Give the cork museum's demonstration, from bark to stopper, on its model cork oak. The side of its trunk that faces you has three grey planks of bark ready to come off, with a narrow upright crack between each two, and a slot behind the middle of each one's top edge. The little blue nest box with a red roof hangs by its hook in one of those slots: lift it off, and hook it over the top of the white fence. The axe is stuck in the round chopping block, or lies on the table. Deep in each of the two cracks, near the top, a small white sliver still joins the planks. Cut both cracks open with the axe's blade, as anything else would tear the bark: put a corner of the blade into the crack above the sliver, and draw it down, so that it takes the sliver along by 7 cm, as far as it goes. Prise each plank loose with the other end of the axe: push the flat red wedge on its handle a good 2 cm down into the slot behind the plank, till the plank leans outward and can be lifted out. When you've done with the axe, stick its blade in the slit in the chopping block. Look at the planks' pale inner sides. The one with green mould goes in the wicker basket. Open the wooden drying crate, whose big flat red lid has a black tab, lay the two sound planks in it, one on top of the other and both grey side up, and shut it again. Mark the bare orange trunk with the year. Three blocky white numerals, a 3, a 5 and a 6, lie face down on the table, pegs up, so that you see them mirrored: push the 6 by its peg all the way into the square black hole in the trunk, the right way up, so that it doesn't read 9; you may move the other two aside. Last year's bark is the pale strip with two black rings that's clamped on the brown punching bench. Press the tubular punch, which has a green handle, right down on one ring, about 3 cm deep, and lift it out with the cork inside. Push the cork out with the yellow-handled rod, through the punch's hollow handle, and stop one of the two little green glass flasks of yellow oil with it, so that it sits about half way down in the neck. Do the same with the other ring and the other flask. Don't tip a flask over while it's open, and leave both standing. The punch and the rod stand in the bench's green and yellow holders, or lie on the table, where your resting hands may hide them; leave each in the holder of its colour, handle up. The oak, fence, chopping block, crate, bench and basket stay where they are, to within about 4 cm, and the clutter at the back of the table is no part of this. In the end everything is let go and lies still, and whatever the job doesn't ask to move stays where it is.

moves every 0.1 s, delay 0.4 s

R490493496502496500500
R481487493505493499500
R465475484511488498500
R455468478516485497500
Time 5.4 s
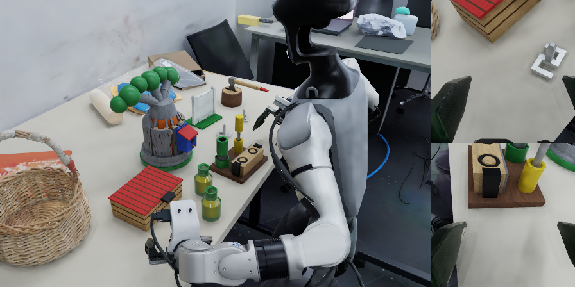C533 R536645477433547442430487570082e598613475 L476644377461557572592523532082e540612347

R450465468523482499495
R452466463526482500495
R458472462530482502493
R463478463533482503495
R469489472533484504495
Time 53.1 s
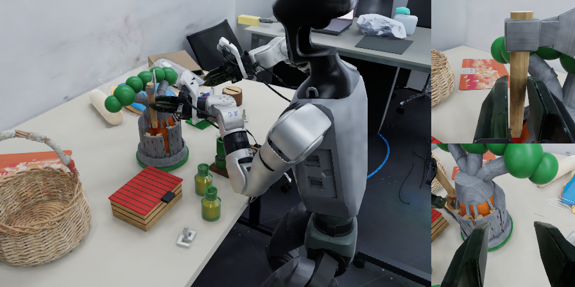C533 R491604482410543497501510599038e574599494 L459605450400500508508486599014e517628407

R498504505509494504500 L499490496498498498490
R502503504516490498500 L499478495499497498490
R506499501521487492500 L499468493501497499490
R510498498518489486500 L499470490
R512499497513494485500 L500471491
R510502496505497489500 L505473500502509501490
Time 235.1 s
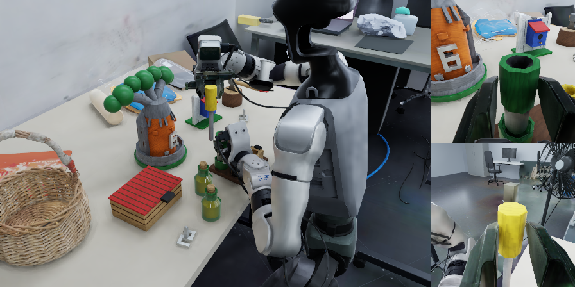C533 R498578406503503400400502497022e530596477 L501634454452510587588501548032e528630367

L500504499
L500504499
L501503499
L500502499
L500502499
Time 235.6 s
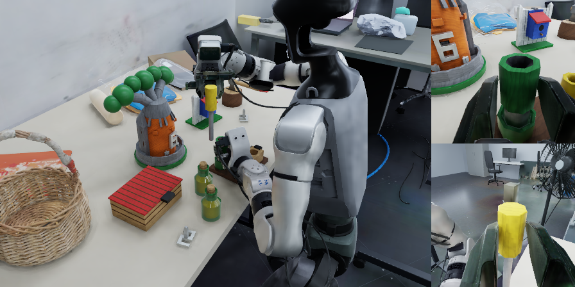C533 R498578406503503400400502497022e530596477 L501637454452511587588501548032e529630367

L501502500
hold
L500502500
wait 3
L500501500499500500524
L500502500499500500524
L500501500500500500520
L500498500
L500497500
L500498500
L500498500
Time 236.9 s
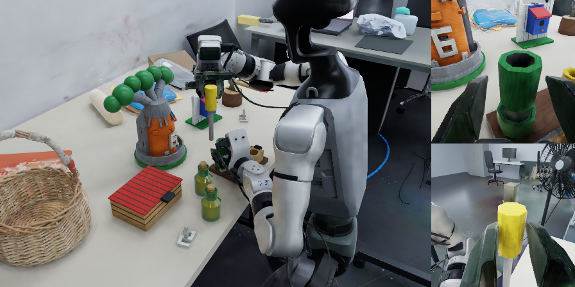C533 R498578406503503400400502497022e530596477 L501639454452513587588501548052e529630367

L500498500
hold
R499504511499505503490 L502490497
R497508522498509505490 L504481493
R498516540497516507490 L505473489
R500521550497521508490 L505470487
R507526557497523507490 L503486491500508503500
R514526556498521506490 L501504494500515507500
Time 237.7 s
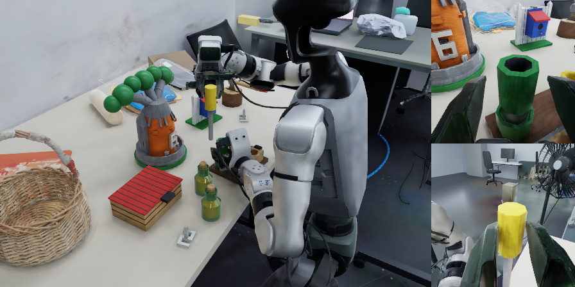C533 R497579408499502400400501501022e533598478 L502636453453512587588501548054e529630366

R520526556499520504490 L493511487493515512500
R523525555501520503490 L486507479487511515500
R526525554502518501490 L488494477486504513500
R527525553503517501490 L492484480488498508500
R528529550502516499490 L496487488494496503500
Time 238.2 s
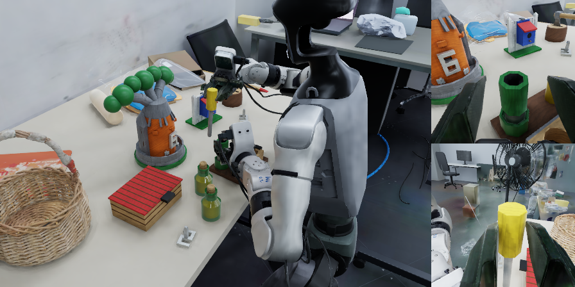C533 R498592433465498406406498535022e556607489 L504631449462510592592508537054e526625360

R528533548502516497490 L497493495497497501500
R524529537502513497490 L497499499
R519523528502510498490e521503488 L497500499
R511513515501505499490e511505492 L497499499
R506507506 L497499499
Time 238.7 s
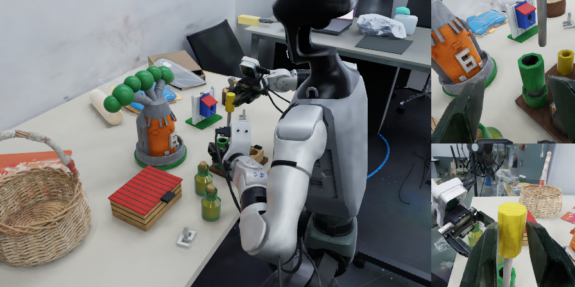C533 R510607458440502420420500560022e582606489 L501628441465521591592527529054e521615353

R503503501 L498500499
R503503499
R503504499
R503504499
R502503499
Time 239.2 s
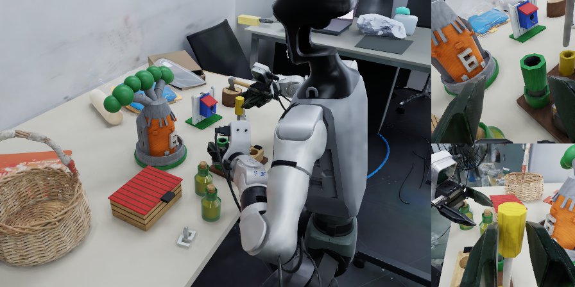C533 R515613467431504428428501569022e589607486 L501628441464521591591527530054e521615353

R501502499
hold
hold
R501505498
R500510498501500500490
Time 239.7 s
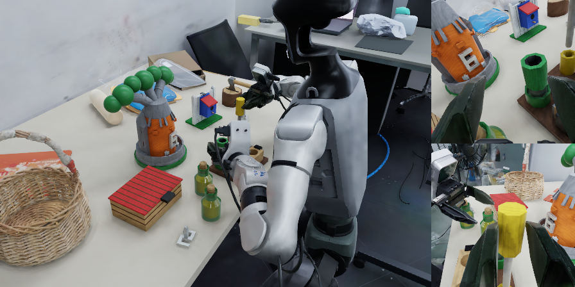C533 R515614467431504428428501569022e590607486 L501628441463521591591527531054e521615352

R500516498
R500520500
R500521500
R500522500
R500523500
R500523500
R500515500
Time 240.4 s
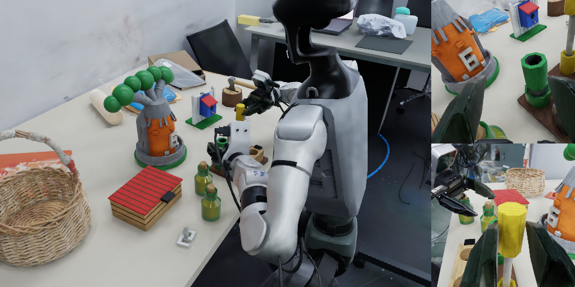C533 R516619466431504428428501569022e589610484 L501628441463521590591527531054e521615352

R500507500
R500502499
hold
hold
R499501499500500499524
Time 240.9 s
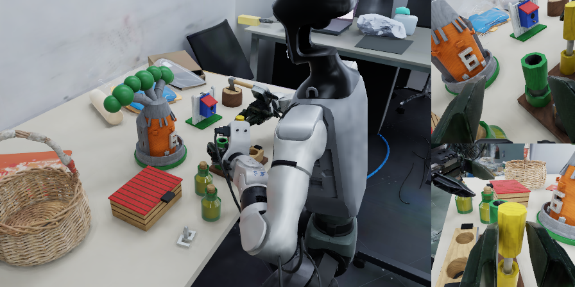C533 R516628466431505428428501569022e587615482 L501628441463522590591527531054e521615352

R499501500500500499524
R500501500500500499519
hold
hold
hold
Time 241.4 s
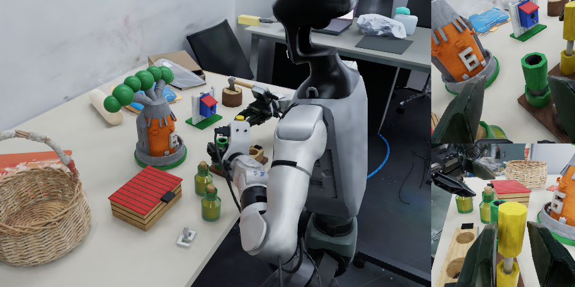C533 R516628466431505428428501569033e587615482 L501628441463522590591527531054e521615352

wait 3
R507499506
R514499513
R520495522
R522491526
R516475519
R507461510
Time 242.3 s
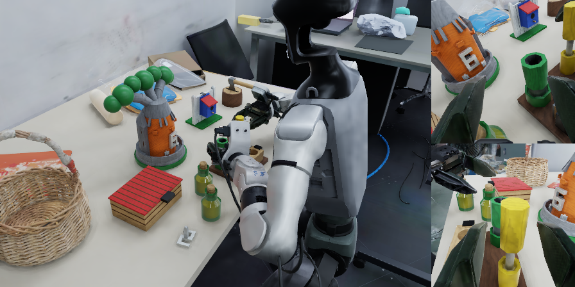C533 R517628467431506427427501569044e587614482 L501628441463522590591527531054e521615352

R501458502498500503500
R498462500498501503500
R498476501498501502500
R499487501
R499495502
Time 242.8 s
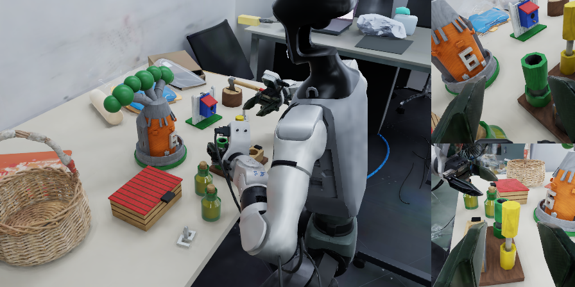C533 R524621474432507427427501568044e592607484 L501628441463522590591527531054e521615352

R499497503
R500498503
R500498503
R500498502
R500499502
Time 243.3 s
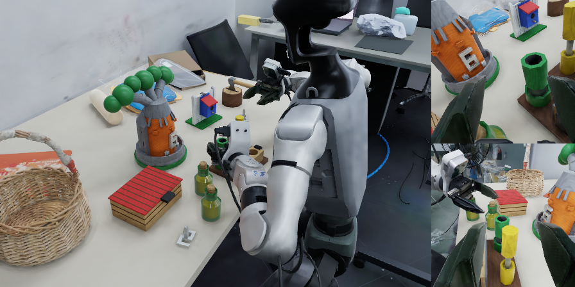C533 R524613474432505427427502568044e594603486 L501628441463522590591527531054e521615352

hold
hold
hold
hold
hold
hold
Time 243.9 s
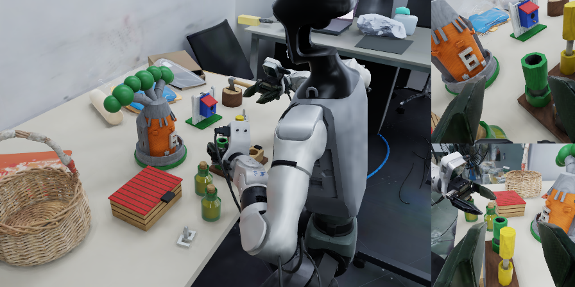C533 R524613474431505428428501569044e594603486 L501628441463522590591527531054e521615352

hold
hold
hold
hold
hold
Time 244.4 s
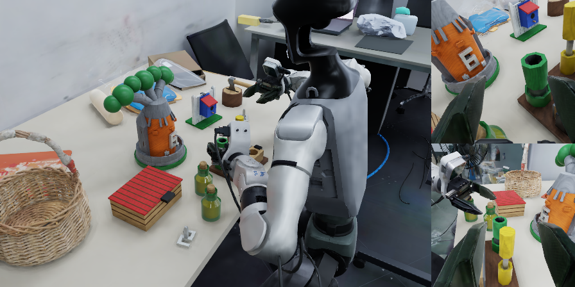C533 R524613475431505428428501569044e594603486 L501628441463522590591527531054e521615352

hold
hold
hold
hold
hold
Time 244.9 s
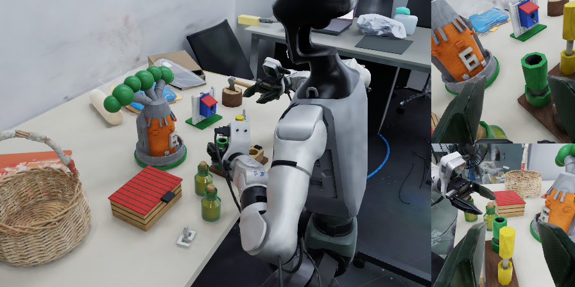C533 R524613475431505428428501569044e594603486 L501628441463522590591527531054e521615352

done
